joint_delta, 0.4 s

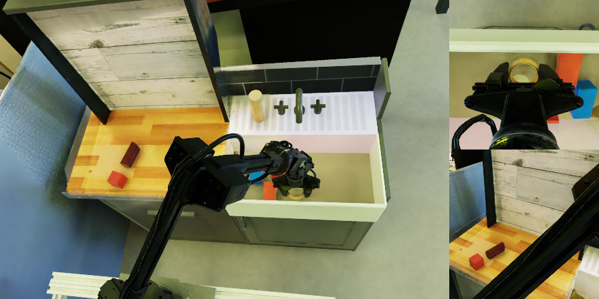R joints -37 50 4 3 35 -42, 293 -226 -46, 0 0 -100, -6 100 0, 39. Camera 11 -251 700, 44 24 -87, 15 -97 -19

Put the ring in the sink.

R494539481503481499461
